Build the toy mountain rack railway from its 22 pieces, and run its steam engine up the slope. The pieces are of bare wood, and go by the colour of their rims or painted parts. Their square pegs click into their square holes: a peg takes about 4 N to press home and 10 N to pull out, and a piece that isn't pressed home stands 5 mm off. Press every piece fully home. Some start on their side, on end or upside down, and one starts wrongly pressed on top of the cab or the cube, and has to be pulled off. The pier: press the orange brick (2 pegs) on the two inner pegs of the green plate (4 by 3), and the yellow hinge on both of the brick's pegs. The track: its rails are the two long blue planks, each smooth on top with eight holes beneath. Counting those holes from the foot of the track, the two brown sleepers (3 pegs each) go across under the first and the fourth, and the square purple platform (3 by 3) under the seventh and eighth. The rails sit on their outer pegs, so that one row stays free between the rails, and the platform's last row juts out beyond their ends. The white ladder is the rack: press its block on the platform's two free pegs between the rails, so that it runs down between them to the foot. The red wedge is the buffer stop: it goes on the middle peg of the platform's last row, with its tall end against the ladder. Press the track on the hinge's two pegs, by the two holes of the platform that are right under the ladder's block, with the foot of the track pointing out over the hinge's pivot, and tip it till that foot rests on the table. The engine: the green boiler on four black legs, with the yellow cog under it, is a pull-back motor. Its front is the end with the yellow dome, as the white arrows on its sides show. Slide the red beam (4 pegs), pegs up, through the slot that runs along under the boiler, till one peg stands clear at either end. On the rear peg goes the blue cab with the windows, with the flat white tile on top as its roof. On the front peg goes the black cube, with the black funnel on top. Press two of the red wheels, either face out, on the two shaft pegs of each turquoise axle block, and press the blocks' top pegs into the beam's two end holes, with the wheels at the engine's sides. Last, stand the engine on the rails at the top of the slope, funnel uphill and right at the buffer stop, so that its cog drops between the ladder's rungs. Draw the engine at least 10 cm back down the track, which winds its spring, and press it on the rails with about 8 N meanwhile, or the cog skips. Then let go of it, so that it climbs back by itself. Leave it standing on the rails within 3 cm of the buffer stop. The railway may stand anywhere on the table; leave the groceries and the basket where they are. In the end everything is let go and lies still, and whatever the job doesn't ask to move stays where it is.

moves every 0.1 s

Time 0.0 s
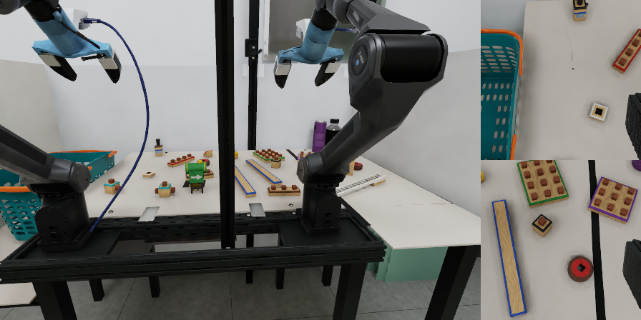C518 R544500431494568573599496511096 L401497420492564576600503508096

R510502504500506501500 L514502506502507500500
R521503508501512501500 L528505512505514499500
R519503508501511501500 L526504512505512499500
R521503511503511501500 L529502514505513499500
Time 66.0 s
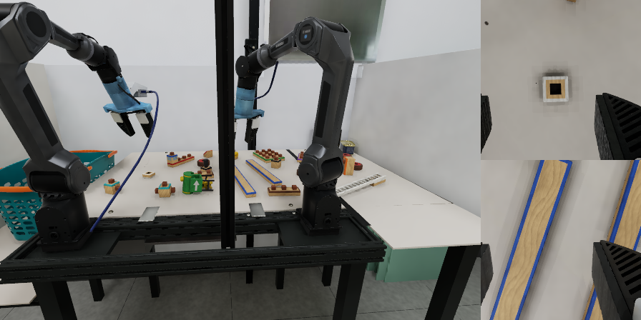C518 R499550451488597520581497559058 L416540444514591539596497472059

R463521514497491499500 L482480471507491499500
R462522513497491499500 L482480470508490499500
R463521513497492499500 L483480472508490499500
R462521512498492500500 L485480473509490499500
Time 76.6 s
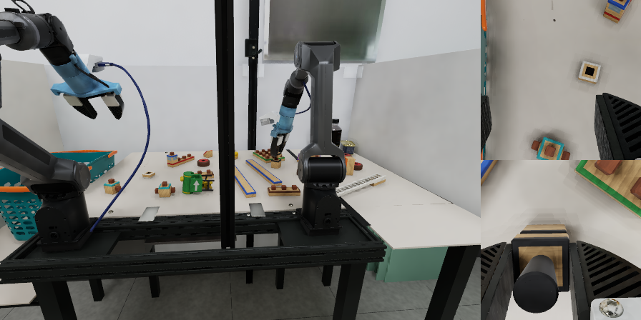C518 R536566474482598510554501584031 L404522421501575566600499500059

R501504497
R501505497
R500507498
R500508498
R500507498
R500506498
R500505498
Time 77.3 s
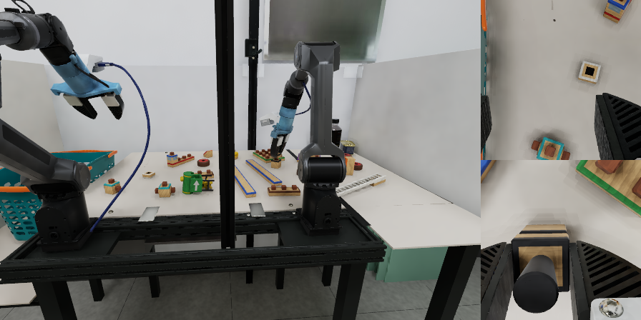C518 R536567474482598510554501584031 L404522421501575566600499500059

R500505498
R500505498
R500504499
hold
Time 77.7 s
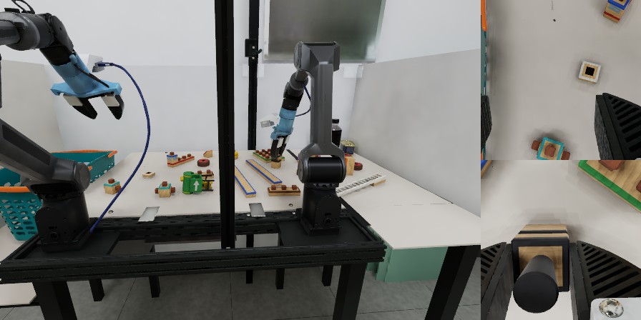C518 R537568474482598510554501584031 L404522421501575566600499500059

hold
hold
R500506497
R499513495498499500490
R500517492497499501490
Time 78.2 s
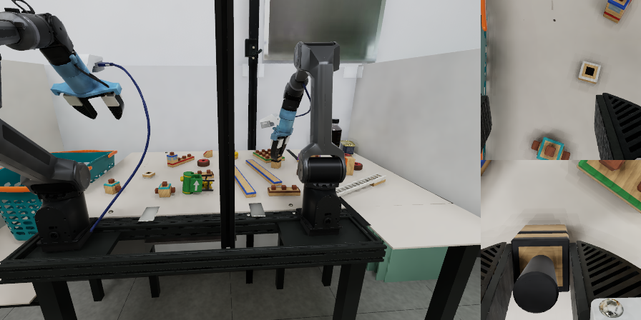C518 R537569474482598511554501584031 L404522421501575566600499500059

R501520489496499502490
R499517489494500501490
R498515489492500500490
R498514489492500498490
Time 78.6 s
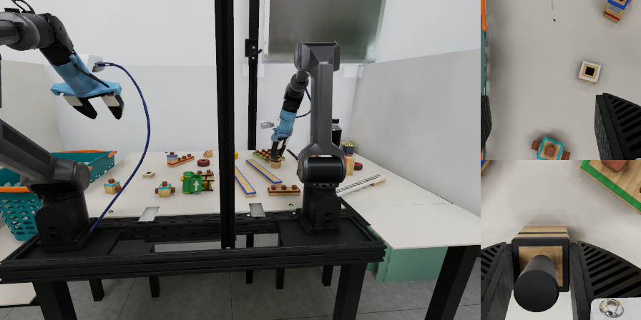C518 R536570474481598511553501585031 L404522421501575566600499500059

R499514490493501496490
R500514491496501497490
R501515491498501499490
R501515489496500500490
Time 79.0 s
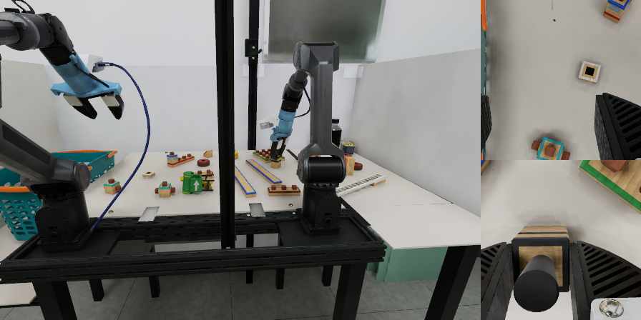C518 R536570474483598511554500584031 L404522421501575566600499500059

R501515490494500501490
R501515490493500501490
R500515490493500501490
R501505496497500501490
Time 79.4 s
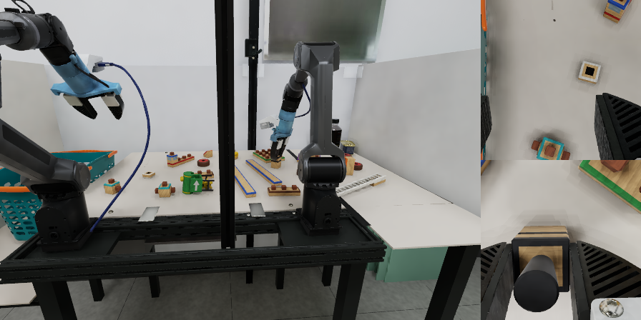C518 R536570474483598511553500585031 L404522421501575566600499500059

R501495502500501501490
R501497501
R501498501
R501498501
R501498501
R501498501
R501498501
R501498501
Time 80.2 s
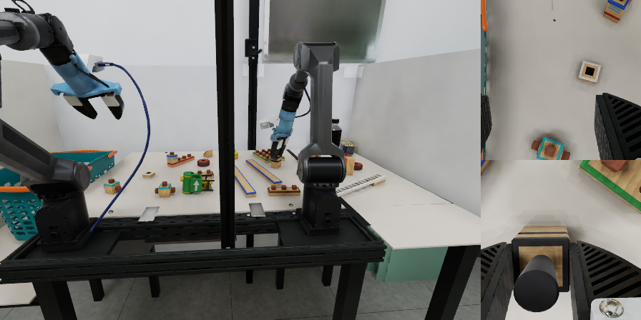C518 R536570474482598511553500585031 L404522421501575566600499500059

R501498501
hold
hold
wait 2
R499499500501500500529
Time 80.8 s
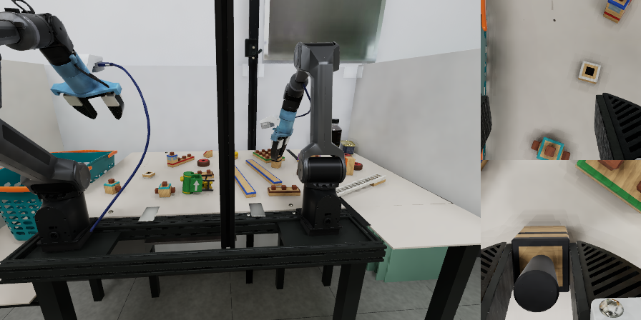C518 R537570474482598511554501584033 L404522421501575566600499500059

R499499500501500500529
R500500500501500500525
R500500499500499500507
hold
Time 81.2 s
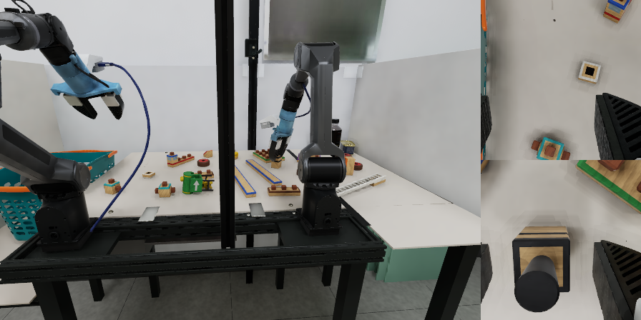C518 R537570474482598511554501584059 L404522421501575566600499500059

hold
hold
hold
hold
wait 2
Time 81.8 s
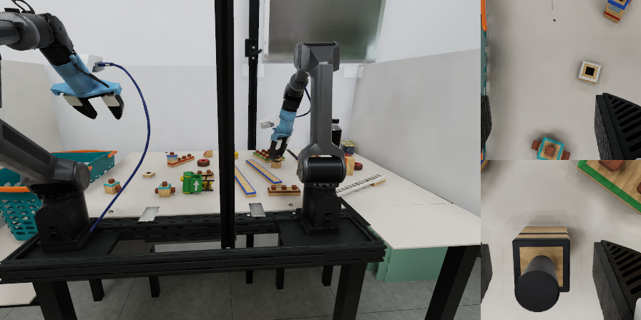C518 R537570474482598511553501584059 L404522421501575566600499500059

hold
R500490500 L488497498502493500500
R500479500 L476493496504487500500
R487474504504500501500 L469492495504483500500
R474473509508501503500 L469492494504483500500
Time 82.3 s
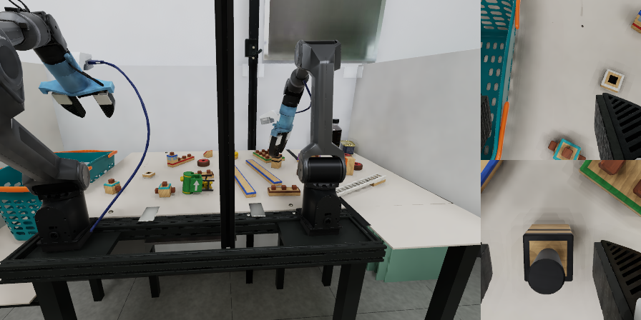C518 R536565473481598511553501585059 L397521420492574567599500512059

R473480509508501503500 L478494496503488500500
R465486511508500504500 L480493497503489500500
R460490512508499505500 L479493497503489500500
R456492512508499505500 L477492497503488501500
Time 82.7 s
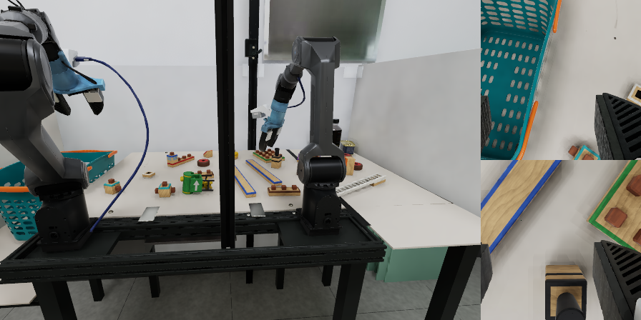C518 R525560476477596518552496585059 L388519418480571567596500529059

R454494510507498505500 L476491496503488501500
R453495509506498505500 L475490496503487501500
R453495508506498506500 L473490495503486501500
R453496507505497506500 L473490495503486500500
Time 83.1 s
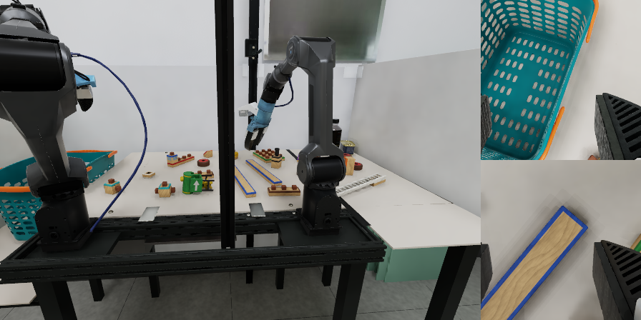C518 R510559477471593523549494587059 L381516416469569565591500542059

R452498506505497506500 L471491495502486500500
R452498506505497505500 L470492495502486500500
R452498505504497505500 L471492495502487500500
R451498503504497505500 L470491494502487500500
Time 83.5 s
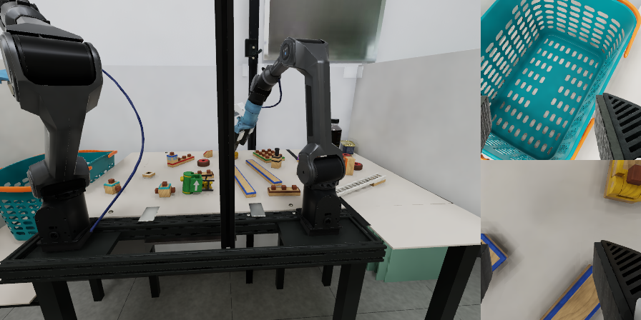C518 R498559477467591524545493589059 L373514413460569560584501555059

R452498502504497505500 L470490495502487500500
R452498500504496506500 L480493498502491500500
R451498499504496506500 L489496501502496500500
R452498498503496506500 L494499502
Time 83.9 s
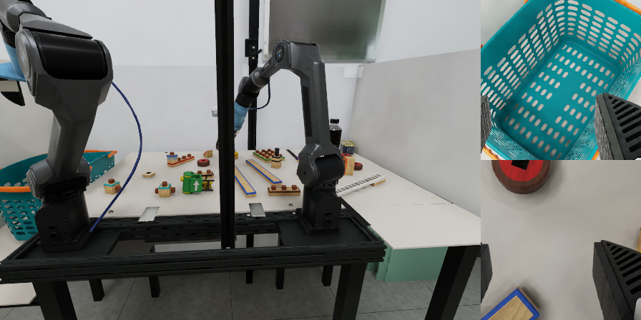C518 R482559475460589524540493591059 L366511411453568557577499564059

R452498497503497506500 L495499502
R452499495503497506500 L497499503
R452499494503497506500 L497500504
R452499492502497506500 L498499503
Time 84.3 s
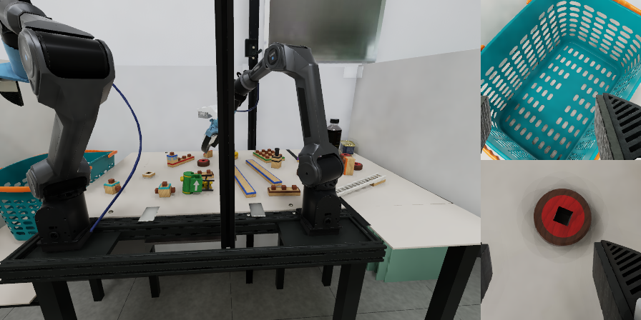C518 R468560471455586523536494593059 L365511411453568557577499564059

R452499491502497506500 L498499502
R453499490502497506500
R453499488502497506500
R453499487502497506500
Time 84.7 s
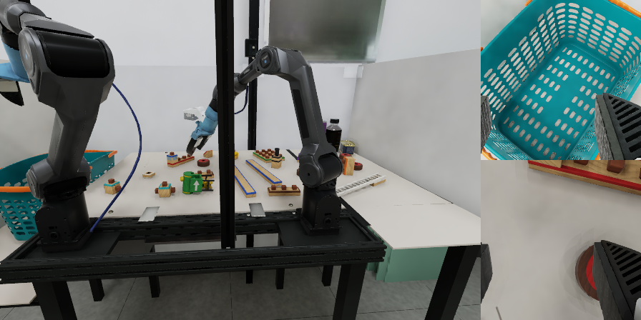C518 R455561466450584521531495595059 L365511412453568557577499564059

R454499486502498506500
R454500485501498506500
R454500484501498507500
R455500483501498507500
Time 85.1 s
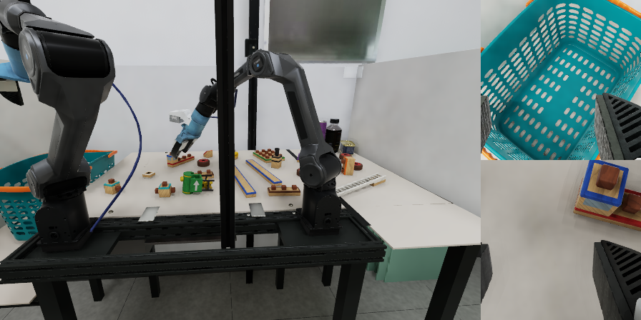C518 R442562460445582519528496596059 L365511412453568557577499564059

R456501481500499507500
R457501480500499507500
R459501481500500507500
R469500488500500506500
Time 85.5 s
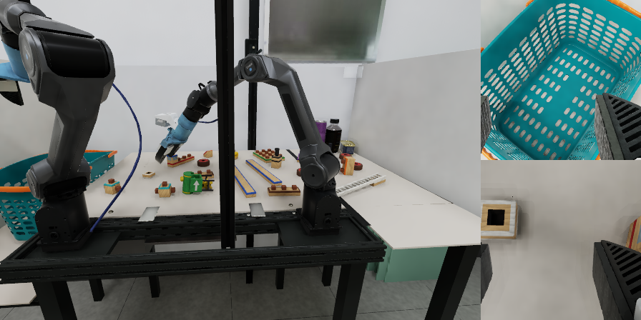C518 R431564454441579517526498597059 L365511412453568557577499564059

R474501490500501505500
R476501491500501505500
R478501493500501504500
R479501492500501504500
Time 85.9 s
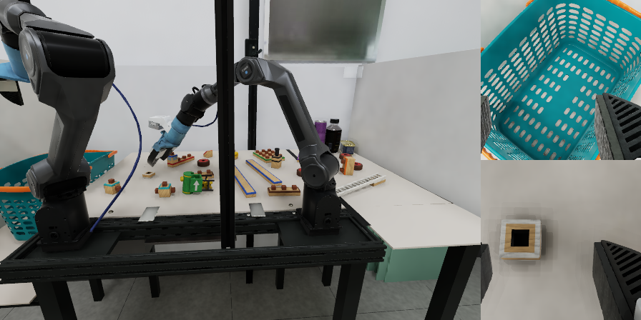C518 R425566449439578516526500597059 L365511412453568557577499564059

R481500493500501504500
R483499495501501504500
R484498496501501504500
R485499497501501503500
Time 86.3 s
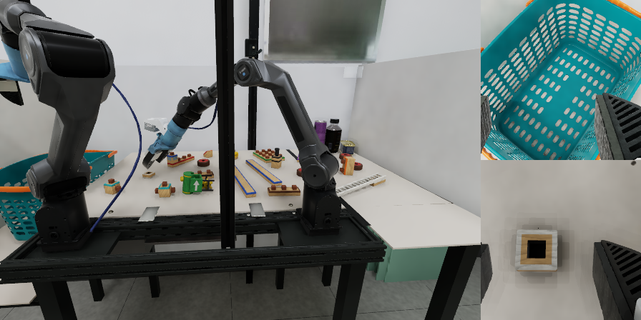C518 R422567447438577516526501597059 L365511412453568557577499564059

R485499497501501503500
R486498497500501503500
R488498498
R490497500
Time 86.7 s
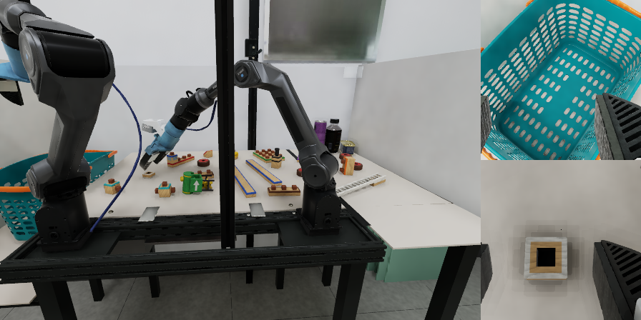C518 R420568446437577515526502597059 L365511412453568557577499564059

R492497500
R492497501
R492497501
R492497501
R494497500
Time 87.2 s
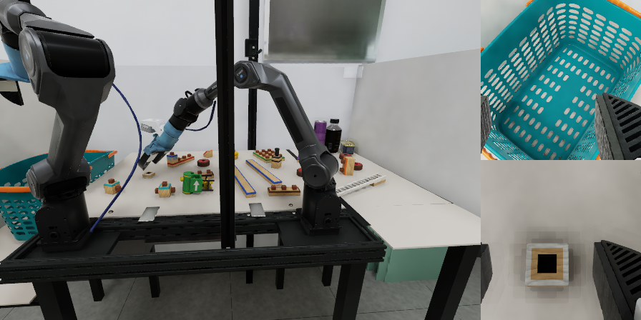C518 R419567446437576516526502596059 L365511412453568557577499564059

R496498500
R498499500
hold
hold
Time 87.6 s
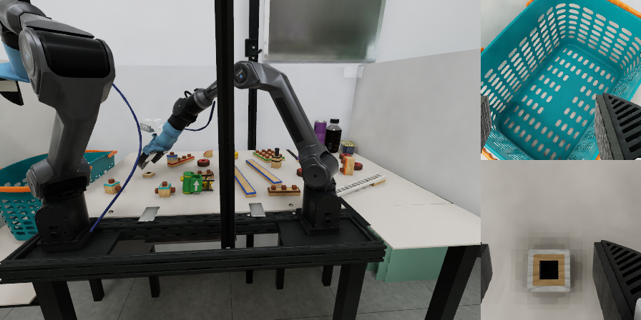C518 R418567446436575516527502596059 L365511412453568557577499564059

hold
R500508502
R501514503
R501517503
R502514503
